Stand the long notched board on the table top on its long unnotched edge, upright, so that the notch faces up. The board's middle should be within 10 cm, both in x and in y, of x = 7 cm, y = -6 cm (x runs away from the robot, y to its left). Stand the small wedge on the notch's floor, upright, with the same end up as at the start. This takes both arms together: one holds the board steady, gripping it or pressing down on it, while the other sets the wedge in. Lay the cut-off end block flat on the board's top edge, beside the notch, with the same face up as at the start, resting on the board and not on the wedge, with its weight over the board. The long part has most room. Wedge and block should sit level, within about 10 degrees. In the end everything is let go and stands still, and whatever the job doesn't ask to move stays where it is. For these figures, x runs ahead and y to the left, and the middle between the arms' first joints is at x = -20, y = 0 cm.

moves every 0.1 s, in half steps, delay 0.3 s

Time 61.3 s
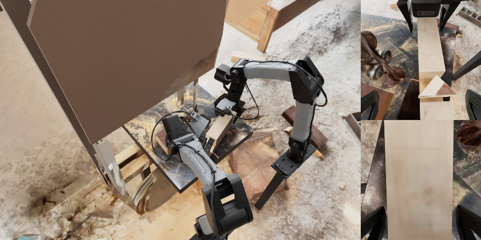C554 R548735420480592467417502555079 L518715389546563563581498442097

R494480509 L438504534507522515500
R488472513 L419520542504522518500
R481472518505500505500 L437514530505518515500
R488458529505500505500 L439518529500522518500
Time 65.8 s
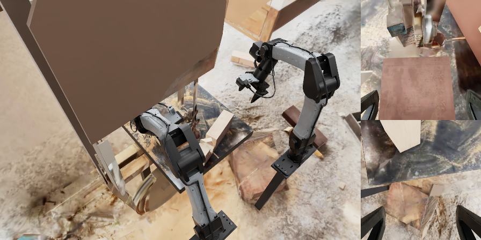C554 R572724443463590477447500585079 L492734404550579535558499418097

hold
hold
hold
L498500502
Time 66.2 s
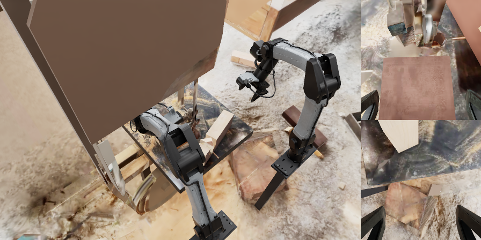C554 R572723443462590479448498585079 L491735403550579535558499419097

L497500505
L497500505
L497498505
L495494505
L497492505
L497492505
L497492507
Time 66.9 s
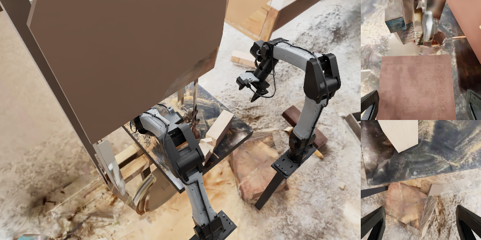C554 R572723443462590479448498586079 L491736403550579535558499419097

L497492507
L497492507
L497492507
L497492507
L497492507
L497494505
L499496504
L498496502
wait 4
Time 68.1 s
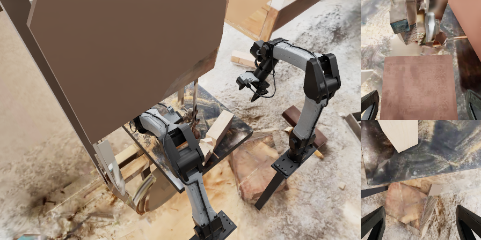C554 R572723443462590479448498586079 L491735404550579535558499419097

L500498498
L498500492
L498500492
L499500494
L503500493
L503500493
L503500493
L503500493
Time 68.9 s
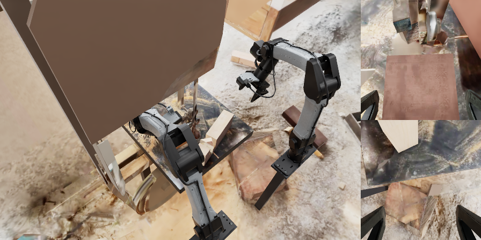C554 R572723444462590479448498586079 L490735404550579536558500419097

L503500493
L503500493
L503500493
L503500493
L503500495
L505500495
L503498495
L503498495
L504498497
L502498498
L504498497
L504498497
L504498497
L503498495
L503498495
L502496498
L502496498
L502496500
L502496500
L498498502
L495500505
L495506507
L495512507
L497524505
L498532502
L502534498
L505536495
L503534495
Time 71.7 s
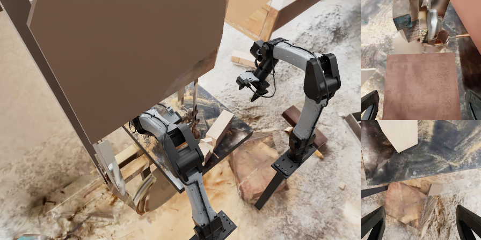C554 R572723444462590479448498586079 L490736404549579537558501419097

L505536495
L503536495
L505536495
L505532495
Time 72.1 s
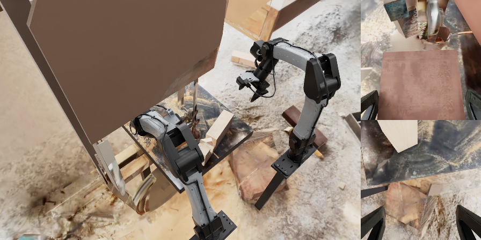C554 R572723444462590479448498586079 L490738404549579537558502419097

L503526495
L502522498
L502520498
L504520497
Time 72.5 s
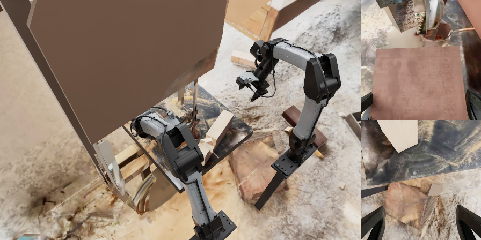C554 R572723444462590479448498586079 L490741403549579537558502419097

L502520498
L502518498
L502518498
L502518498
L502518498
L504518497
L502516498
L502510498
L502508498
L502508500
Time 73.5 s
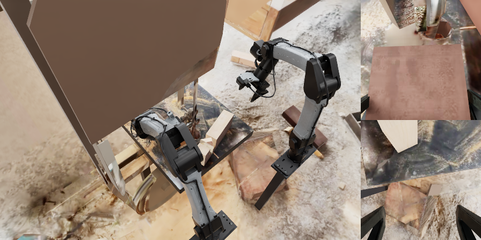C554 R572723444462590479448498586079 L490742403550579536558501419098

L502506498
L502506498
L502504500
L502504498
L502504498
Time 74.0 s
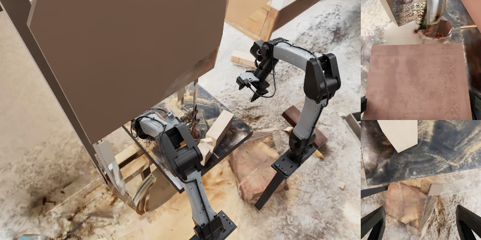C554 R572723444462590479448498586079 L490743403550579536558500419098

L502504500
L502504500
L502504500
L502504498
L502504500
L502504498
L502508502
L501512504
L501512504
L501506504
L502500502
L502496502
L502494500500500500460
L502490498502500502460
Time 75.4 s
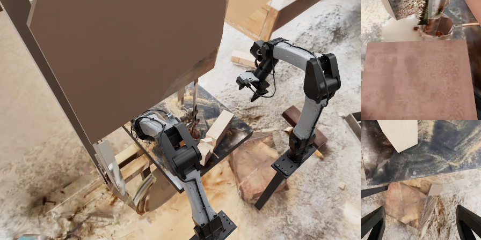C554 R572723444462590479448498586079 L490745403550579535558499419098

L504490497502500500460
L504490497500500500460
L503464493502498500460
L499440488
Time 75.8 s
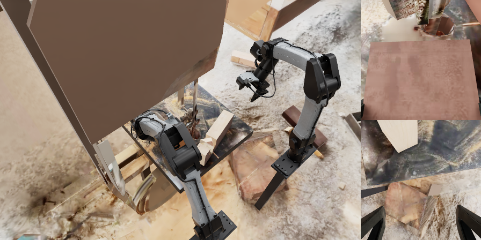C554 R572723444462590479448498586079 L490745403550579535558500419091

L491414457508484500490
L478390433517472503490
L477366419526462505490
L483354420531458504490
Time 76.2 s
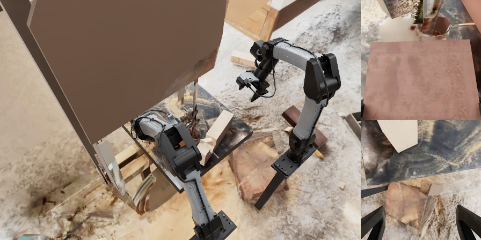C554 R572723444462590479448498586079 L491745402551579534558497419091

L510356422531458500490
L533362426530458496490
L563366442527458494490
L584368454525456491490
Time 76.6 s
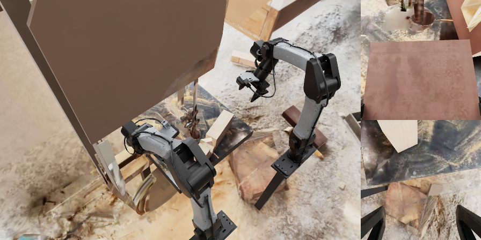C554 R572723444462590479448498586079 L486730384541579546573502432091

L594390480518462488490
L594412501514470487490
L592434511507474484490
L563454507503478487490
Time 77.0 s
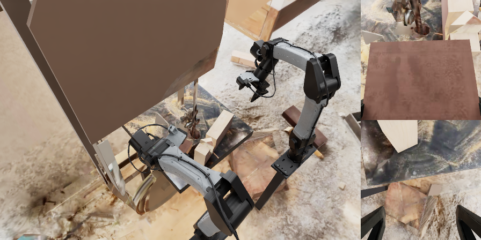C554 R572723444462590479448498586079 L494713371526574561586511450091

L561458518504478489490
L563462530503480493490
L579462534502482491490
L556464525505482493490
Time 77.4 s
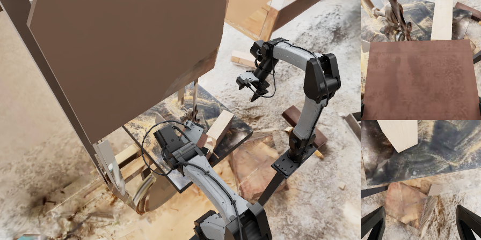C554 R572723444462590479448498586079 L506706372524572565590508458091

L546468533503480495490
L548472545504482497490
L559474559503484495490
L541470551505484497490
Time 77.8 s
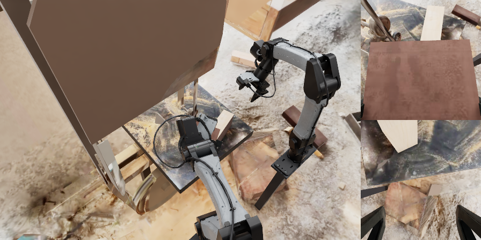C554 R572723444462590479448498586079 L518705377523574564592505462091

L533464558508484498490
L534454573510488500490
L543454589512492498490
L533452571514492497490
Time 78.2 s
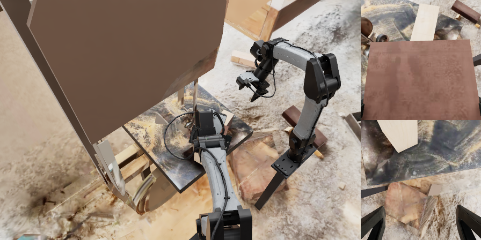C554 R572723444462590479448498586079 L527710382521578559593502464091

L529456571514492497490
L531456579512494499490
L539462596512498499490
L530458575514498499490
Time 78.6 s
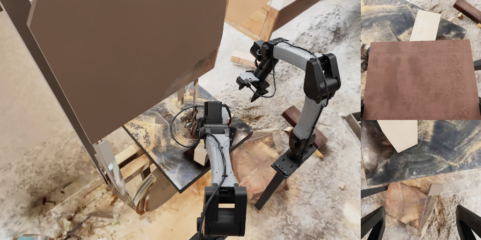C554 R572723444462590479448498586079 L532713392520581556594500466091

L526462566514498497490
L523462563516498497490
L526464566518500496490
L523458550516500499490
